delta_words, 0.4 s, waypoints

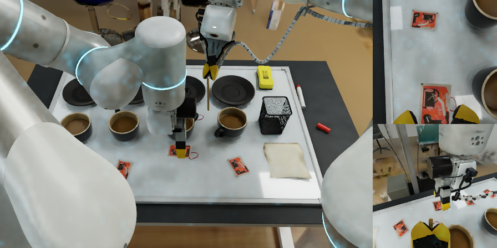R 66 583 639, -21 65 -73, -95 4 32, 4. L -10 733 519, 0 100 -1, 11 1 99, 45. Camera 831, 1 77 64, 100 -1 0

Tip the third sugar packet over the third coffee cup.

R right 0 close 4 L up 6 away 2 ccw 1 close 11
